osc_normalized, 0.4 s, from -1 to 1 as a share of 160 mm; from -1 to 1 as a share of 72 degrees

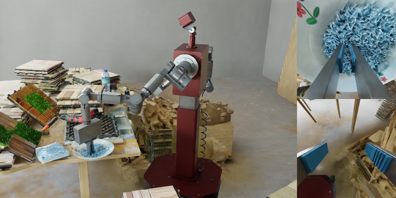R 392 -378 -54, 72 -1 -70, -2 -100 -2, 74. L 345 718 28, -3 -4 -100, -39 -92 5, 10. Base. Camera -431 2032 868, 31 -89 -34, -94 -33 0

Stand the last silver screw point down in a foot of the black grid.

[0.000, 0.000, 0.000, 0.000, 0.000, 0.000, -1.00, 0.000, 0.007, 0.001, 0.002, 0.002, -0.007, 1.00, 0.000, 0.000, 0.000]
